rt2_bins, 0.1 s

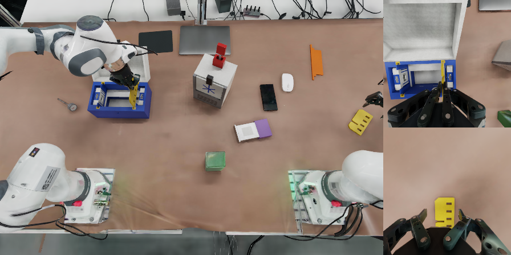R 344 -830 58, 0 0 -100, -67 -75 0, 85. L 433 325 174, -1 0 -100, -3 -100 0, 6. Camera -16 32 933, 31 2 -95, 0 -100 -2

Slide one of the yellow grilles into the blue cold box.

0 128 128 128 128 128 128 0 128 128 126 128 128 128 255
